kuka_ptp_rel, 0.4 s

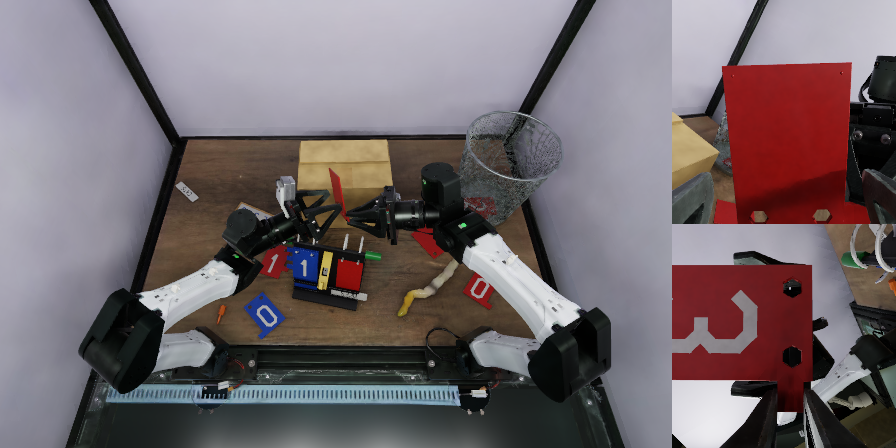R joints 28 69 57 -10 -55 99, 232 -23 315, 10 97 -23, -49 -16 -86, 13. L joints -35 72 33 50 29 -37, 274 23 314, 44 -88 16, -81 -31 51, 77. Camera -172 3 959, 52 1 -86, 0 -100 -1

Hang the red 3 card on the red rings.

R: PTP_REL {A1 -0.92, A2 -0.20, A3 1.80, A4 -8.00, A5 -1.76, A6 -12.48}
R: GRIP(0.0)
L: PTP_REL {A1 11.36, A2 -8.71, A3 -2.48, A4 -9.18, A5 13.52, A6 5.44}
L: GRIP(78.4)
